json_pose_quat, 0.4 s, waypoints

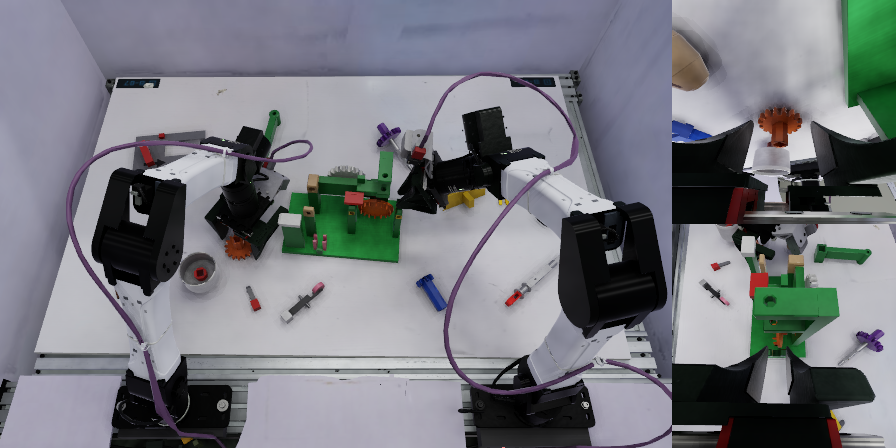R 353 -98 137, 12 88 -46, 99 -13 1, 25. L 322 219 17, -1 0 -100, -53 -85 0, 84. Camera -155 3 955, 48 2 -88, 0 -100 -2
{"right": {"position": [0.353, -0.098, 0.137], "rotation": [0.337, -0.642, -0.565, -0.393], "gripper": 0.025}, "left": {"position": [0.322, 0.219, 0.017], "rotation": [0.001, 0.962, -0.274, -0.004], "gripper": 0.084}}

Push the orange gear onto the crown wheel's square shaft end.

{"left": {"position": [0.322, 0.220, 0.014], "rotation": [0.000, 0.962, -0.272, -0.006], "gripper": 0.021}}
